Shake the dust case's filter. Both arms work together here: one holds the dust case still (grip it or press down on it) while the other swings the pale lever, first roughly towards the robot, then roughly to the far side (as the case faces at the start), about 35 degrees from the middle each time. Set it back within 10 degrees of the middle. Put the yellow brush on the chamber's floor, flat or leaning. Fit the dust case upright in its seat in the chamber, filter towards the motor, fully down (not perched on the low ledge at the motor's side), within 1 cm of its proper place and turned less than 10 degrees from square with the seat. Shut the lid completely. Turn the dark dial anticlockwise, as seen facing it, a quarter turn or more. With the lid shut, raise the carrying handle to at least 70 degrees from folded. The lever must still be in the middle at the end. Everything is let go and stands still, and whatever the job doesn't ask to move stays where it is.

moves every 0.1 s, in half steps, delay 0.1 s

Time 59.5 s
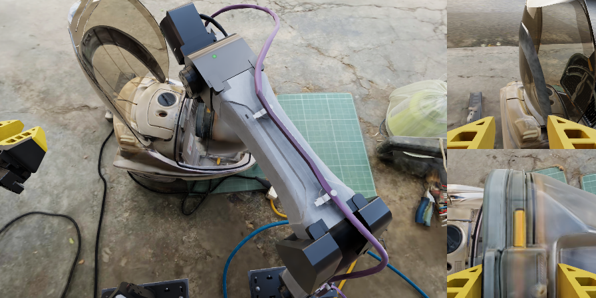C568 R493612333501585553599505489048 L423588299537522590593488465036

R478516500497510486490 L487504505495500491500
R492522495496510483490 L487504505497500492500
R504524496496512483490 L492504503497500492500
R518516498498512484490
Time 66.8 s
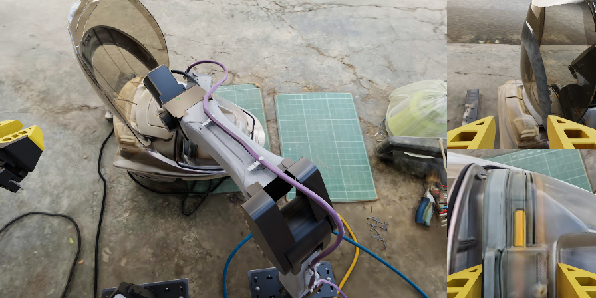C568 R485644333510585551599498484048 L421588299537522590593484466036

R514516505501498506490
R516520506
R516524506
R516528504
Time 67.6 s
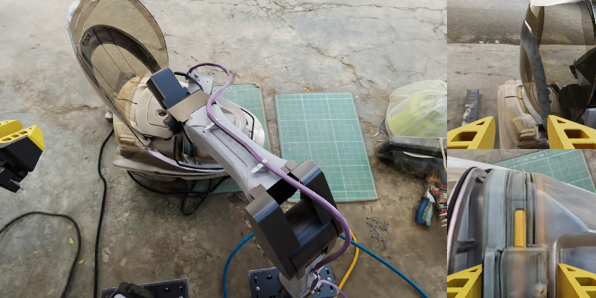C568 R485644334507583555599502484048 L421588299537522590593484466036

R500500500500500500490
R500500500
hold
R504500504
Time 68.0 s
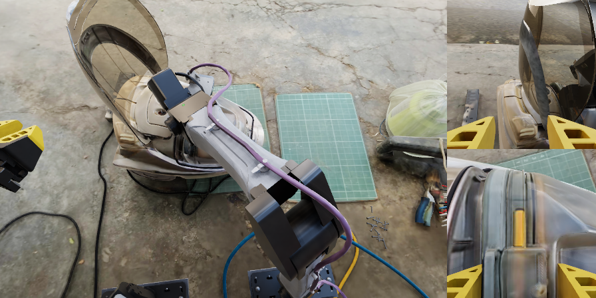C568 R486645334507583555599502484048 L421588299537522590593484466036

R501498508
R499496510
R499496508
R501500508
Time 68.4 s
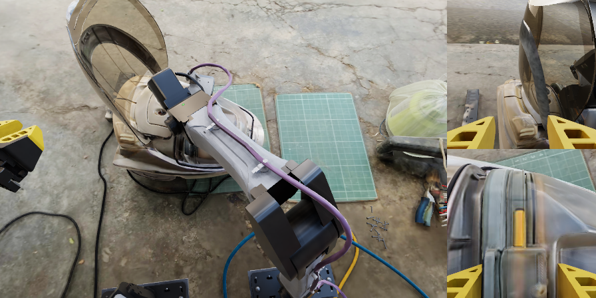C568 R486644334507583555599502484048 L421588299537522590593484466036

R502504504
R502504504
R500504502
R504506502
R508506503
R512506503498498500490
R516508504
R516512504496496500490
R512516501496496500490
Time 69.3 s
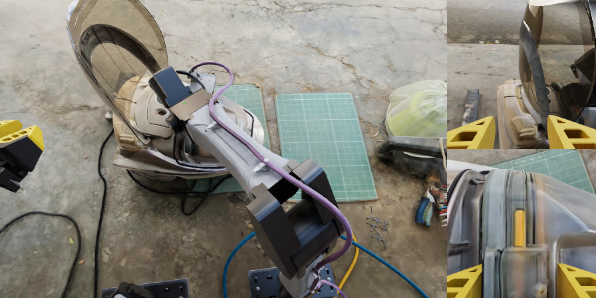C568 R486644335507583555598503483048 L421588299537522590593484466036

R512520499496496498490
R510526499496496498490
R510532497496496498490
R510538497496496498490
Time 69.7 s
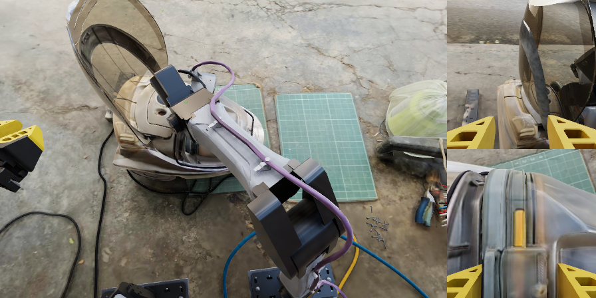C568 R487644335507583555599503483048 L421588299537522590593484466036

R509542495496496498490
R509544495494496497490
R511538495494496497490
R511532495494496497490
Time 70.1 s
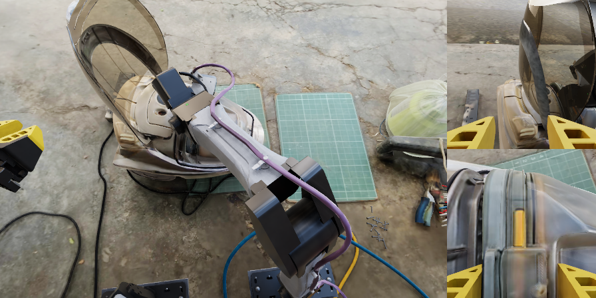C568 R487646336507583555599503483048 L421588299537522590593484466036

R511528493494496497490
R511526493494496497490
R511526493494496497490
R509526493494496497490
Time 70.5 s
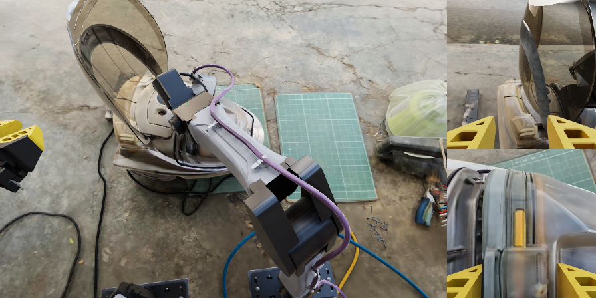C568 R487647336506583555599503483048 L421588299537522590593484466036

R509524493494496497490
R509518493496498496490
R509512495
R509508495
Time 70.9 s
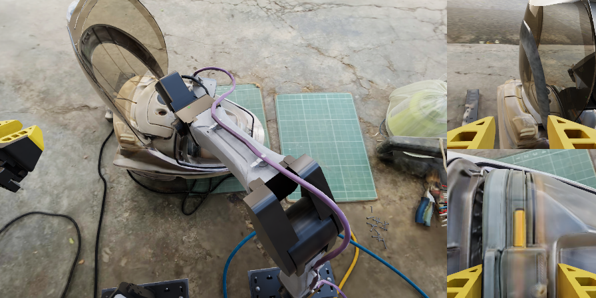C568 R487649335505584554599503485048 L421588299537522590593484466036

R508506497
R508506497
R508504497
R506504497
R506504497
R506504497
R506504497
R506504497
R506504497
R506504497
R506504497
R504504496
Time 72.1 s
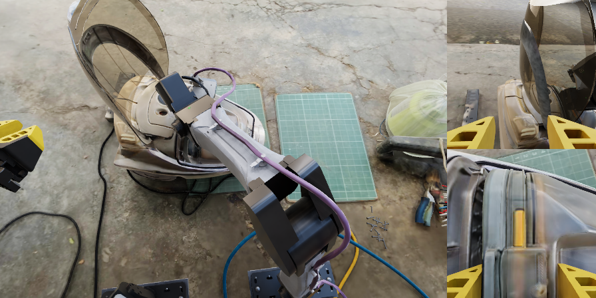C568 R487650335506584554599502486048 L421588299537522590593484466036

R504504496
R500500500500500500490
hold
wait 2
R502500500500500500514 L513494507500500500540
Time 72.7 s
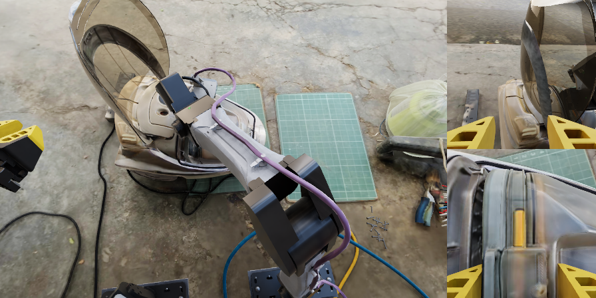C568 R487650335506584554599502485048 L421588299537522590593484466036

R504500500500500500508 L529486513500500500540
R506500499500500500506 L539480516500498500538
R496500496 L549472517500498502518
R497482492 L547464517502496504509
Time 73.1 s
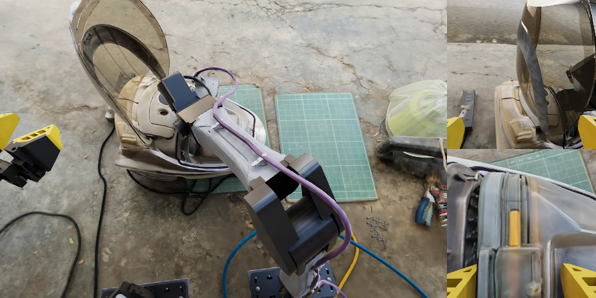C568 R489650336508583556599501484055 L426587302539523589592483464092

R497462492 L544464518502494502500
R497444490 L540466518502492502500
R499424488 L540466518502492502500
R501408468498498504500 L538466518502492502500
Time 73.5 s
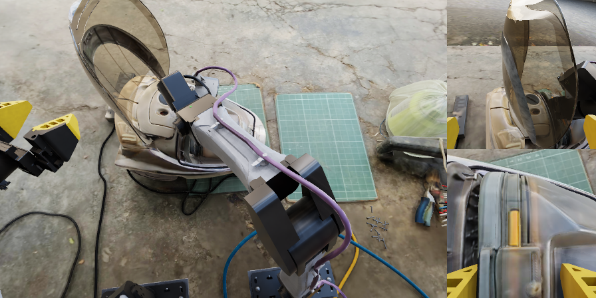C568 R489649336509583554599499485055 L433584304539523589592483464092

R503394450497498506500 L538466518502492502500
R507382426495498506500 L523470512502490502500
R507376410495498508500 L510468505506490505500
R506382398491498505500 L498468500508490505500
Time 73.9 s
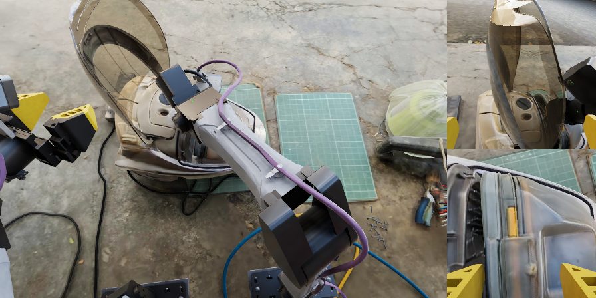C568 R492640331510585552599497485055 L439583307540525588591481465092

R505394390489498505500 L500468498507494507500
R486424418491496509500 L502468498507496507500
R475450447495496514500 L502468496507496507500
R473466469496498516500 L504470496507498507500
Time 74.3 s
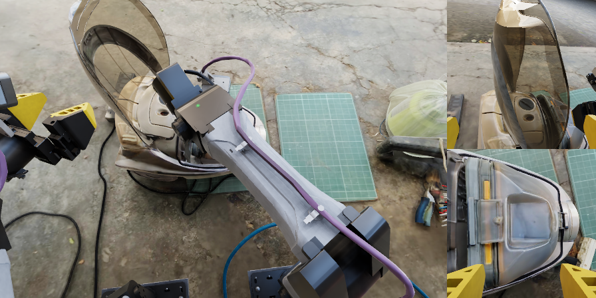C568 R497628319515586549598492485055 L438582308537525589592481467092

R468470481500498516500 L504478496508498505500
R466470483502496518500 L502488498
R463468486502496518500
R465470489502496518500 L498504504
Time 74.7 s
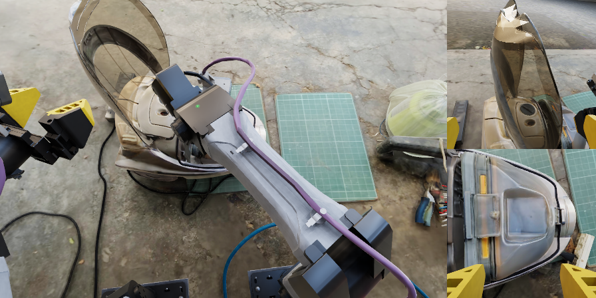C568 R497627317515587548598492485055 L439578307536522591593485467092

R473474491502496516500 L498504502
R483488492499498510500 L498506502
R490498495 L500506502
R494506497 L500506502
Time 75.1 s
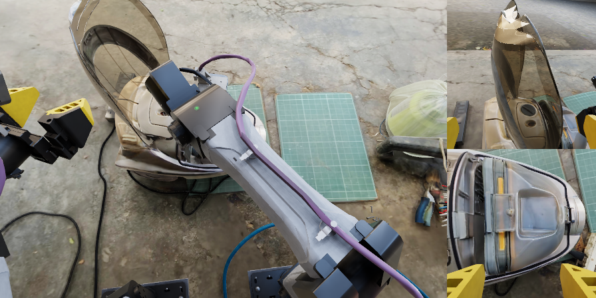C568 R494623316509587549599498485055 L439578307535522591593485467092

R498508500 L500506502
R500508500 L500506502
R500508502 L500506502
R500508502 L500506502
